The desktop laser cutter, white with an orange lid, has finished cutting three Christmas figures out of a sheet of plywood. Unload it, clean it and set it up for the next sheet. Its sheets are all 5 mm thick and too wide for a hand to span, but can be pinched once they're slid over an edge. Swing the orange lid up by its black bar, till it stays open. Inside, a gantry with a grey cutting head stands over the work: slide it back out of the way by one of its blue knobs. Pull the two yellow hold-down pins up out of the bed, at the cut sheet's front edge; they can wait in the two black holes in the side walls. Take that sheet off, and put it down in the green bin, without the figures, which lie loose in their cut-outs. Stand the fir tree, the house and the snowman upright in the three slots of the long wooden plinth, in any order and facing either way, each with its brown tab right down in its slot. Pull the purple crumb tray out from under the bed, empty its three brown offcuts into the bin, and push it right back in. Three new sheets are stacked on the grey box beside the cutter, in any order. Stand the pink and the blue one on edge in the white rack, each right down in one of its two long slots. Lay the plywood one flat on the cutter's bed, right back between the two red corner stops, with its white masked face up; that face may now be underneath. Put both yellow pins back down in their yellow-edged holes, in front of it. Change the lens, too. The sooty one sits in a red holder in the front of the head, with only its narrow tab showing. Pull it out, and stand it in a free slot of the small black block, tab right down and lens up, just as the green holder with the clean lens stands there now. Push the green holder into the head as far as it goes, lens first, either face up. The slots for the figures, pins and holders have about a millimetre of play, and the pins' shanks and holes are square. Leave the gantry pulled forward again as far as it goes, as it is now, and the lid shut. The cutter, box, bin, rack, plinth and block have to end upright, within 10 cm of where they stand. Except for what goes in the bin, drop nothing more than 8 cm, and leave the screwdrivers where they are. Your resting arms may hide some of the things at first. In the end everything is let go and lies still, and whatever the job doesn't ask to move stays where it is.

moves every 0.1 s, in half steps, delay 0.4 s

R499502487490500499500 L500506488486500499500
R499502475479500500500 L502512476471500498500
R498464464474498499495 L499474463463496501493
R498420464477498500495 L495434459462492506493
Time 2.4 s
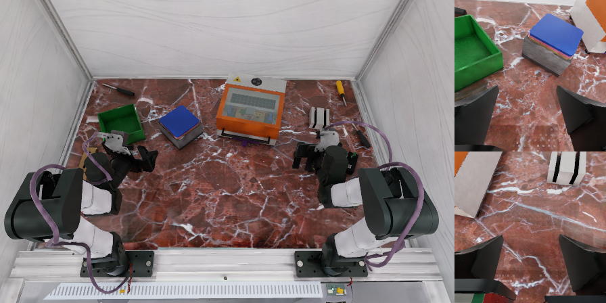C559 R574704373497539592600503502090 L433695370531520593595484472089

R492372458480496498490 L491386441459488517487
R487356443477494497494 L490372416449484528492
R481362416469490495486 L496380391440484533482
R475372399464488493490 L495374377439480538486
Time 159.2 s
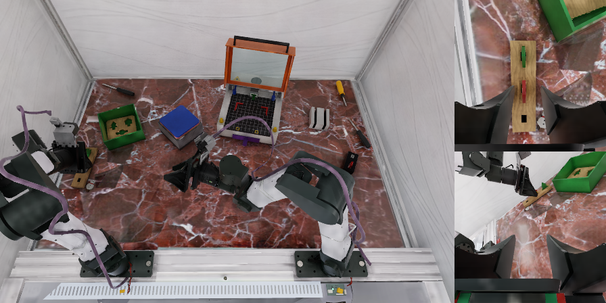C559 R459680342407499537531550581050 L381706363509573568600496491039

L493454511513500511500
L493470509509500507500
L499484491506496503500
L504490475505494501500
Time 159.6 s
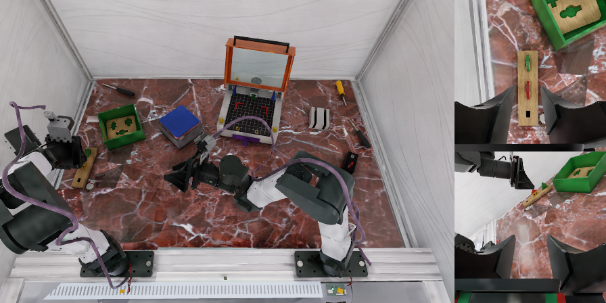C559 R459680342407499537531550581050 L380696364504567574600504491039

L519502438505488497490
L529514407503482494490
L531520391502478492487
L529518395505476493494
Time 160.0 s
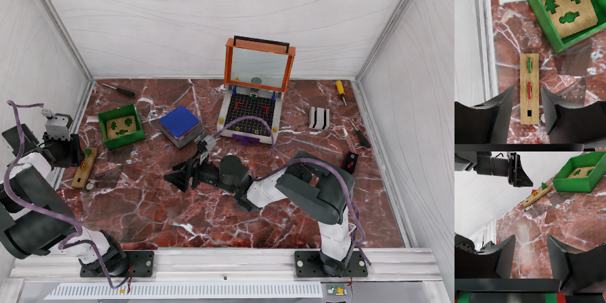C559 R459680342407499537531550581050 L380694364503566575599506491039

L518524420506480494495
L512532442505484497500
L507540468501490495500
L504542486502494496500
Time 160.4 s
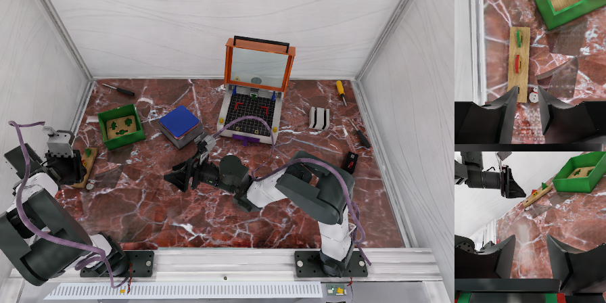C559 R459680342407499537531550581050 L385697350499566575600504498026

L496522500504496500500
L490508506506496503500
L486496508507496505500
L487492510507496505500
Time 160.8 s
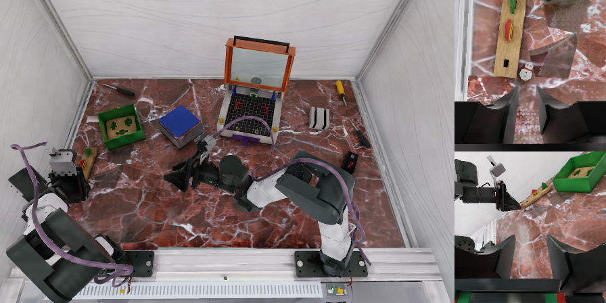C559 R459680342407499537531550581050 L388703339497567574600500505024

L490494506506496503500
L490496506506496503500
L491496505505496501500
L495498503
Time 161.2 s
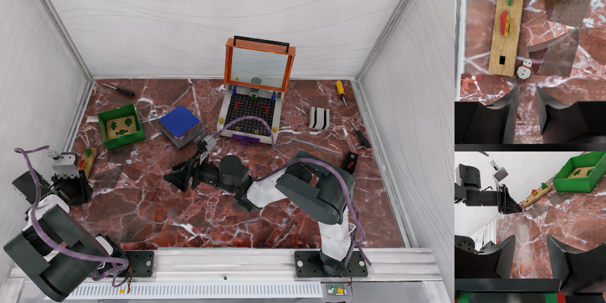C559 R459680342407499537531550581050 L389706339497568574600499505024

L497498502
hold
hold
hold
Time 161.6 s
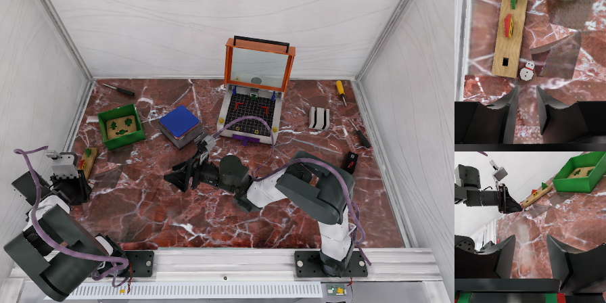C559 R459680342407499537531550581050 L388706339495566575600500506024

hold
L502504503500516504500
L501508509503532510500
L495514512504542511500
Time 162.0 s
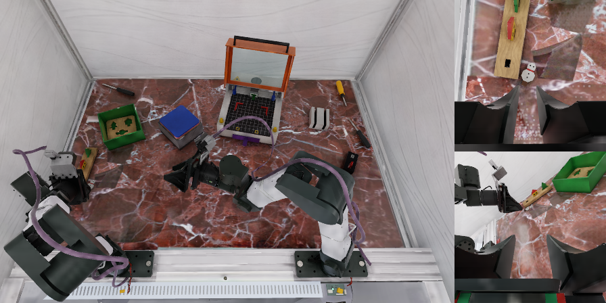C559 R459680342407499537531550581050 L387705340495565576600500507024

L487512517506546515500
L482504520508536514500
L483498522506526510500
L491498517503518505500
L496500516501512502500
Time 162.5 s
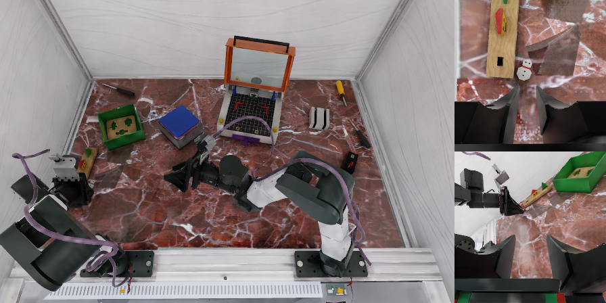C559 R459680342407499537531550581050 L388709339502566575600498500024

L495500512499510503500
L497500506498508504500
L496500505498506504500
L497500502496504505500
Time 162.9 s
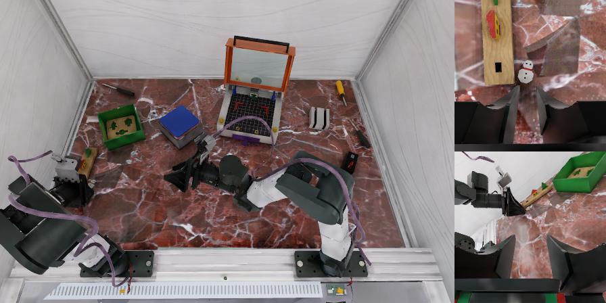C559 R459680342407499537531550581050 L388712340511565575599499487024

L497502502496504505500
L497500502496504505500
L494500501496504505500
L496500500
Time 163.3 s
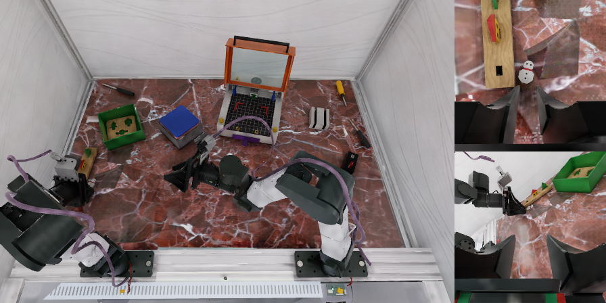C559 R459680342407499537531550581050 L387712341512564576599498486024

hold
hold
hold
hold
hold
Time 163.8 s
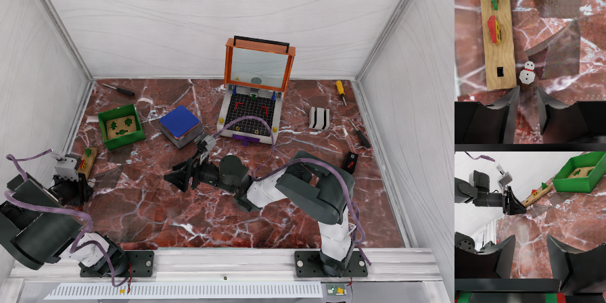C559 R459680342407499537531550581050 L387712341513565575599499484024

hold
L499500505
L499500510
L499500510
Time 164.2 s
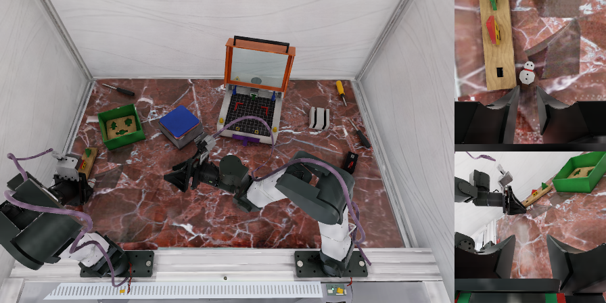C559 R459680342407499537531550581050 L387712342513565575599499483024

L501500506
L500500504
L500500504
L500500504
L500500504
L500500504
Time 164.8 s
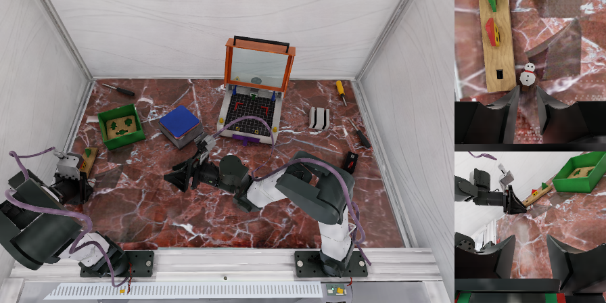C559 R459680342407499537531550581050 L387712342512566574598501482024

hold
hold
hold
hold
hold
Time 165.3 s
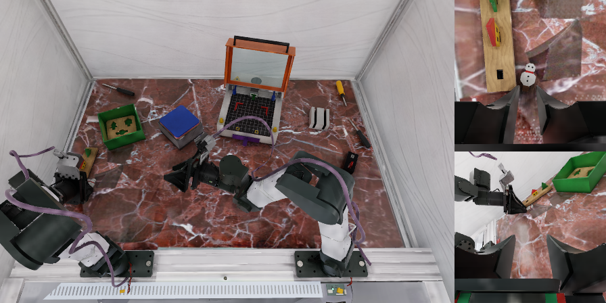C559 R459680342407499537531550581050 L387712342512567574599501484024

L504500500
L504500500
R522512506497510490500 L504500500502502499476
R542526512494518478500 L504502500502502499476
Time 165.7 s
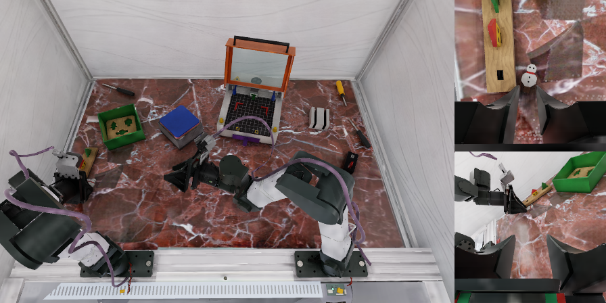C559 R459680342407499537531550581050 L386712343511566574599501484024

R589542517490532459500 L506502499502502499486
R631548518489542446500 L506502499501502497491
R678546519490552432490 L509502495500502496491
R707552518490556420490 L512504493499502494491
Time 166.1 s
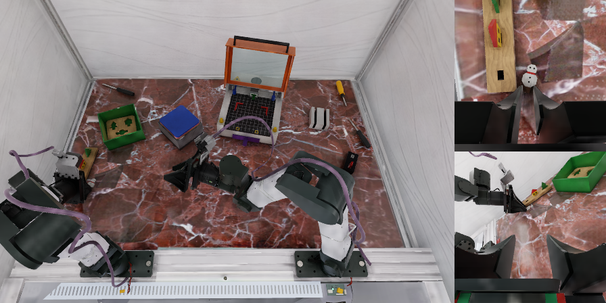C559 R459680342407499537531550581050 L386712343511566574599501484014

R723556513488556412489 L516490488495500491491
R730564509485556407495 L520474483493500488491
R716568505483550408494 L521454481487496486491
R700570501482544413500 L516436484484492489491
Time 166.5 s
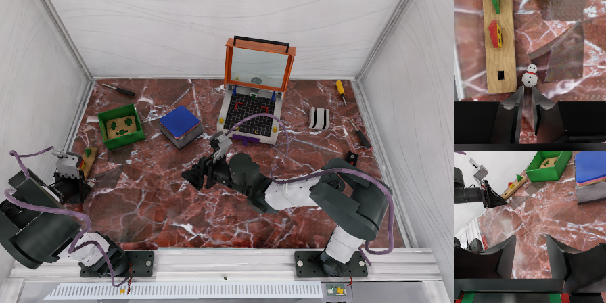C559 R476681345417518553555545570044 L386712343511566574599501484010

R667558500483534424500 L514432496474480492491
R636532503488528440500 L523444500460470491491
R595510504494518457500 L557466506458458492491
R569500506497514472500 L579478512463446496491
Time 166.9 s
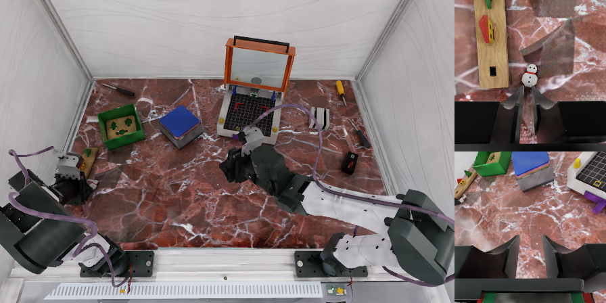C559 R504679348444541572583525550035 L389709341514567573599497484010

R543500502500508479500 L609484515474438504491
R528502500501504486500 L627488518483432507491
R518500499500502488500 L637500517490432511491
R513498499501502490500 L634500523496430514491
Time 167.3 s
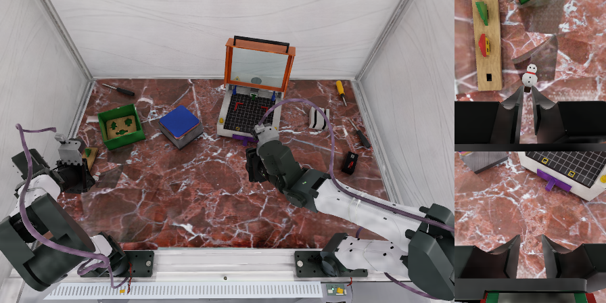C559 R521683350465556575592508537034 L394701344513574566599493489010

R513498499500500493500 L628498529503432517491
R512496500500500493500 L629490542510432517491
R509498499 L628472560522438517491
R507496500 L628466564530442515491
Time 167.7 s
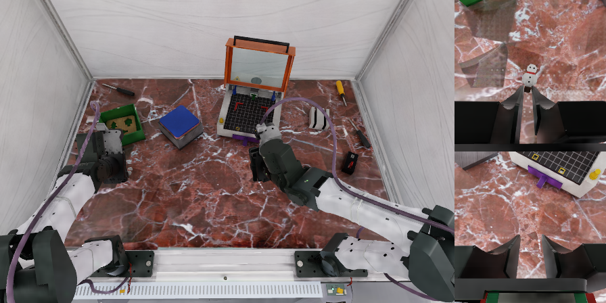C559 R525683350470558576594503535034 L420699349505581558600494500010

R504498500 L605468561540450509491
L586472556546456508491
L552486546550464506491
L538494545552470502491
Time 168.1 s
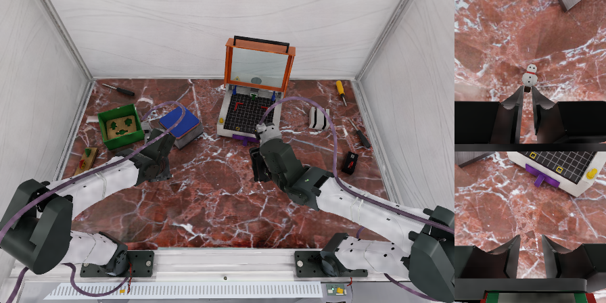C559 R526683350472559575594500535034 L452703352490584554599502515010

L518504538542478501491
L501516530532484502491
L482526520520486507491
L476528514513490511491
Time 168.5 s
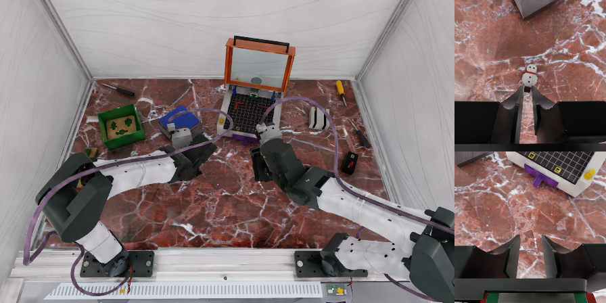C559 R526683350472559576594499535034 L468705355482578560596502526010

L479512515513490511491
L481498516515490510491
L480496509511492510491
L479496508510492508491
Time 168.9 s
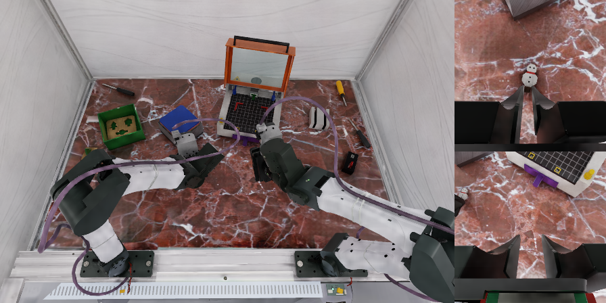C559 R526683350472559576594499535034 L472710357480571567595498530010

L479496508508492509491
L479496508508492509491
L480496505508494509491
L481496504505494509491
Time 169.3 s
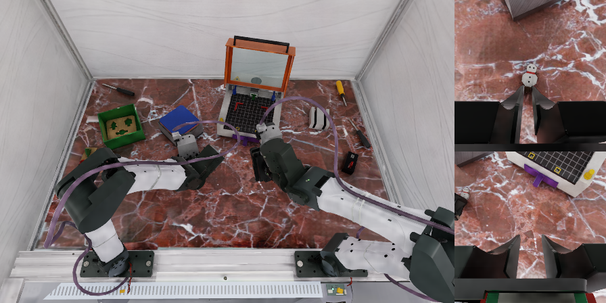C559 R526683350472559576594499535034 L472711358479570569595497531010

L486496504504496507491
L492496502
L496496500
L497496499
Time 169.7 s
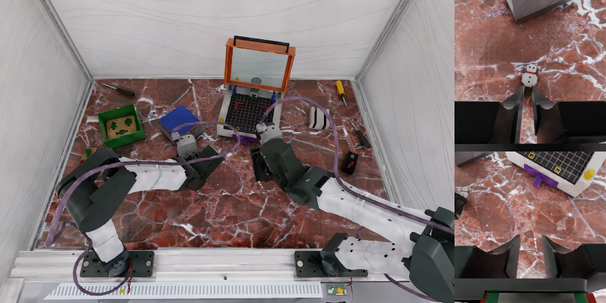C559 R526683350472559576594499535034 L471712358478568570595498532010

hold
hold
hold
L503496501
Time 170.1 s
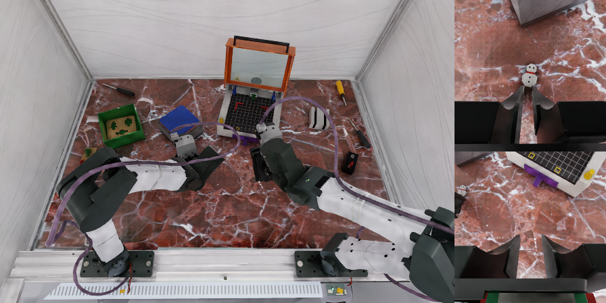C559 R526683350472559576594499535034 L469711359474566571594500534010

L504496502
L504496502
L504496502
L504496502
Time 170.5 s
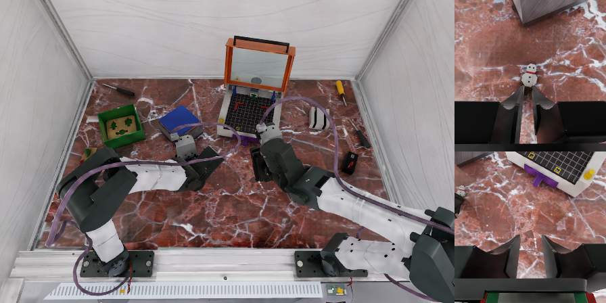C559 R526683350472559576594499535034 L469712358474566570594501534010

L504496502501500497524
L504496502501500497524
L503498501500500500521
L499498498
R499498503501502502500 L497482490497500502500
R500498504502504503500 L494468482496500505500
R479502508502510503500 L499444478493502504500
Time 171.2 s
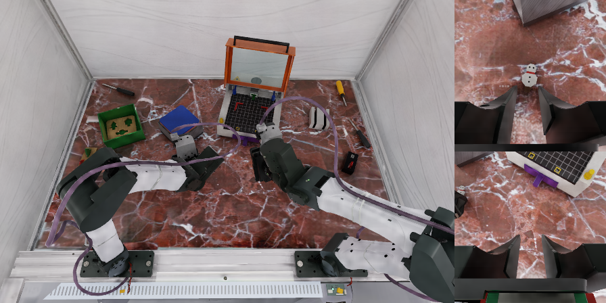C559 R526683350472559576594499535034 L469712358474566570594501534032

R460506512503514505500 L507422477494506501500
R418520518503520505500 L490414478485516497500
R381522523504524507500 L466418474475524496500
R345524533508528509500 L429416470464536493500
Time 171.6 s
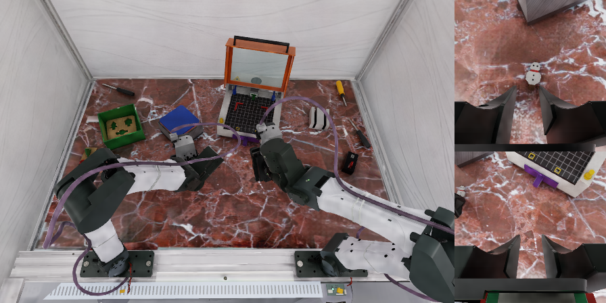C559 R526683350472559576594499535034 L467711357472567569594503534032

R331528536508532509500 L402410472458544492500
R327530537512532509500 L390402474467556491500
R329532533514530508500 L394396474476566491500
R350530525516526507500 L403392478493574492500
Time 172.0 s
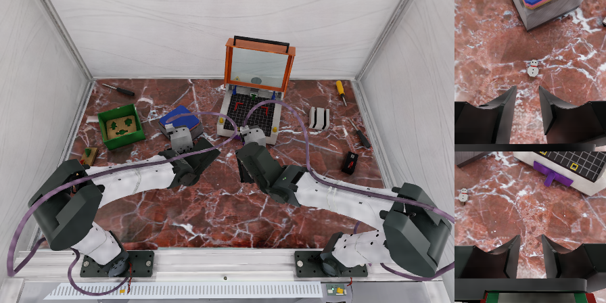C559 R514689351478561576596498529034 L466696355478570568596501529032

R369528521515522505500 L409388486509578495500
R414536516511516503500 L418396490521574500500
R446542511507512500500 L428400496530570503500
R485552502504508495500 L446414499532562507500
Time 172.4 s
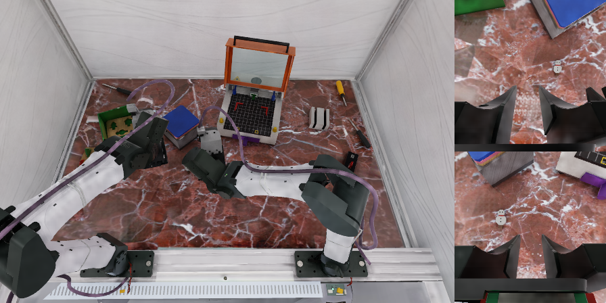C559 R484696357483558580598501520034 L445679354492578563598497517032

R497550499504506495500 L460424503532554507500
R499528498505504497500 L474442506525540504500
R499512498504504500500 L480452509520530502500
R502504496503504498500 L497464511514524501500
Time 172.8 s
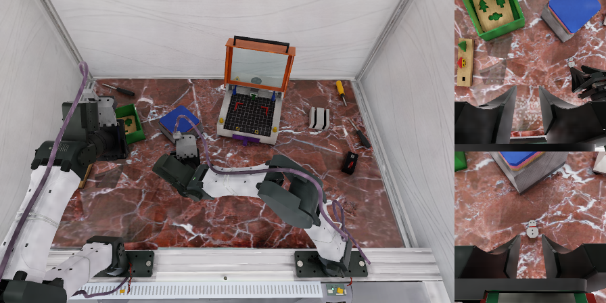C559 R469702359485555582599504516034 L428664352503573569600496500032

R504506495502504496500 L510474513512520500500
R506506494502504496500 L517482513511518498500
R506506494503504494500 L514484512508516498500
R505508493501502495500 L514484512508514498500
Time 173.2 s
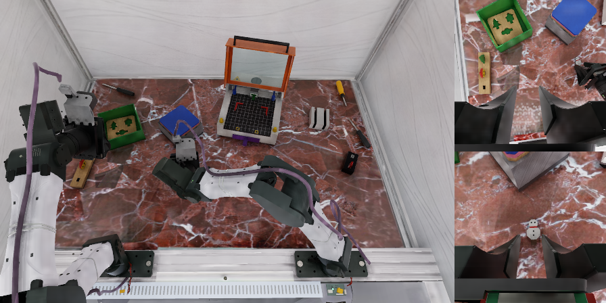C559 R468708360486555583599503514034 L417656351510565575599500488032

R503508494 L514484512508514498500
R504506495 L512484512508510498500
R504502500 L507488512506508499500
R504500500 L503490510506504499500
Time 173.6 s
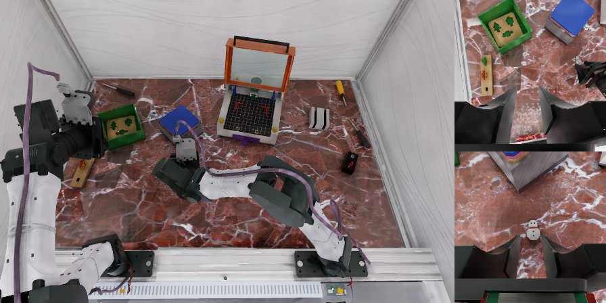C559 R468707360487554583599503513034 L417655351511564576599501485032

L500494507
L497494506
L496496505
L497498502
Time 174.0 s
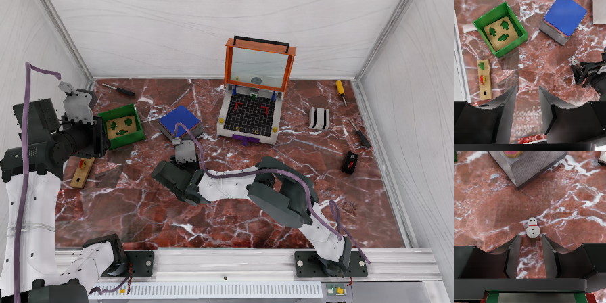C559 R468708359488554584599502513034 L419654351516563576598500479032

R498496501
R497496502
R497496502
R498498501
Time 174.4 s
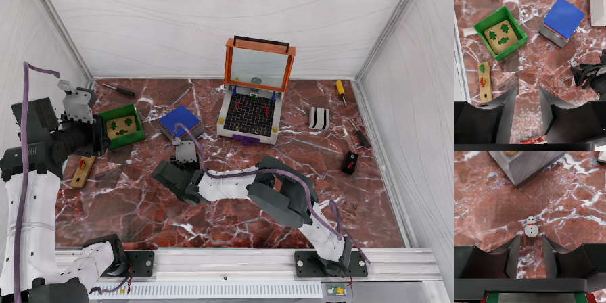C559 R469709359489554583599501513034 L419653352517561577598500479032

hold
R500508500500500500500
R502518499499500498500
R502518499
R502516499
R500512500 L500504500
R500506500 L500504500
R500506500 L500504500
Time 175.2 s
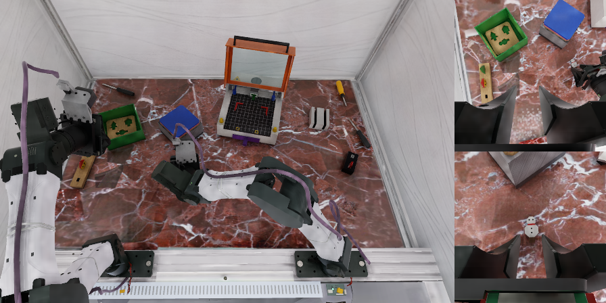C559 R469709359489554583599500513034 L419653353517561578598500479032

R498506501 L500504500
R500506500
R498506501
L500504500
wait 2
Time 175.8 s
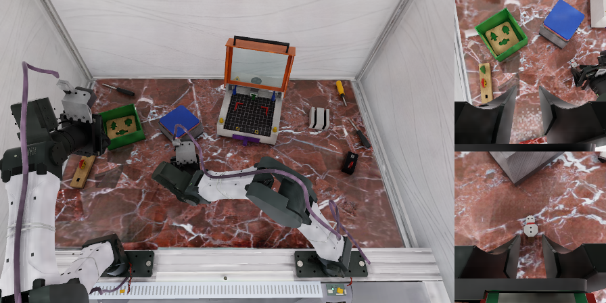C559 R469710359489555583599500513034 L419653353517561578598500479032

hold
hold
hold
R503500501499500498466 L512514488486508492500
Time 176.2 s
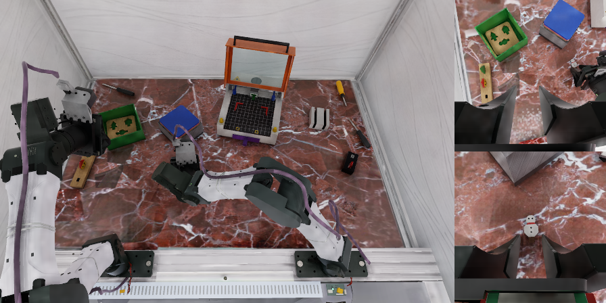C559 R469711359489555583599500513034 L419653353517561578598500479032

R502500499499500498466 L525526479474516483500
R502500499499500498479 L539536472456526468500
R502500499499500498492 L550532466444534456500
R503502498499500498492 L555528468439536443505
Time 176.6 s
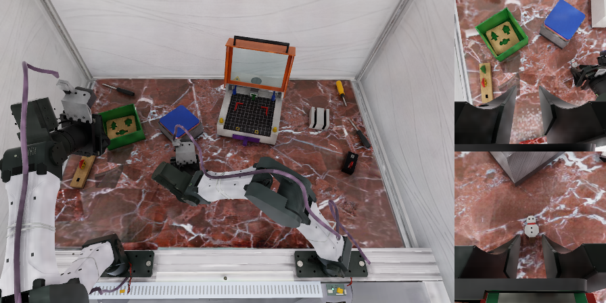C559 R469711359489554583599500513028 L419653353516561578598500479032

R505504497498500497492 L562528464437538432505
R507484496 L567524463438532423505
R507464496497498495492 L567518468443526415500
R493434495497490502492 L564516474449516414500
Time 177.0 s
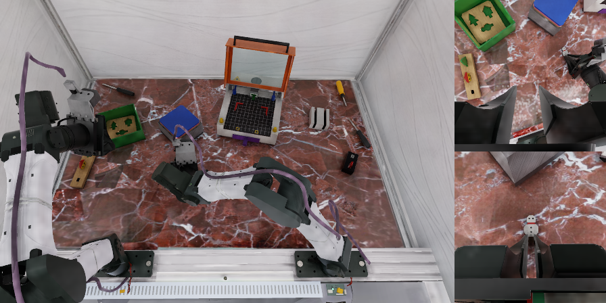C559 R469711359489554583599500513009 L421659352530573562595484474033

R477406497496482509492 L559514482455506415500
R446376487499452531492 L561510490467502431500
R418354479503424549492 L565510497475498445500
R415354469514402559492 L567506491484500461500
